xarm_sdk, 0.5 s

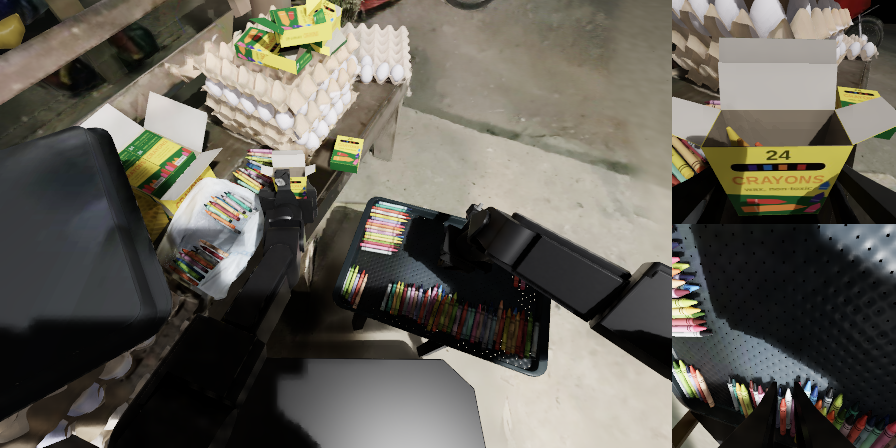R 476 -217 -10, 3 22 -97, -36 -91 -22, 12. L 634 124 56, 97 4 -24, 4 -100 0, 70. Base. Camera 219 24 596, 50 0 -86, 1 -100 1
right.set_servo_cartesian([476.3, -216.9, -10.4, -167.3, 2.9, -20.8])
right.set_gripper_position(106)
left.set_servo_cartesian([634.2, 123.7, 56.1, 179.0, -76.3, 3.3])
left.set_gripper_position(595)
base.move(0.0, 0.0, 0.0)

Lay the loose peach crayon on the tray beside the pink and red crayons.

right.set_servo_cartesian([464.7, -102.7, -18.6, -160.0, 2.8, -19.9])
right.set_gripper_position(119)
left.set_servo_cartesian([634.2, 123.7, 56.0, 179.0, -76.2, 3.3])
left.set_gripper_position(547)
